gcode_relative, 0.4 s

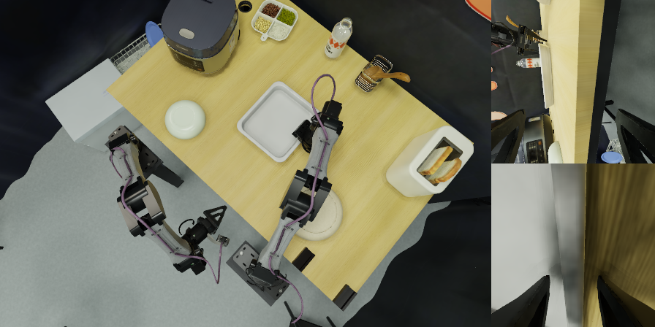R 449 -112 20, -2 28 -96, 0 -96 -28, 44. L 54 -83 17, 96 -7 -29, -29 -1 -96, 81. Camera 76 -178 1072, 15 14 -98, 68 -74 0

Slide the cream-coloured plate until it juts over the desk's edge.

T1 G91 G1 X-0.7 Y-8.9 Z30.3 A-0.1 B0.2 C0.1 S64.6
T2 G91 G1 X0.3 Y-0.1 Z0.7 A0.2 B0.0 C-0.2 S80.2
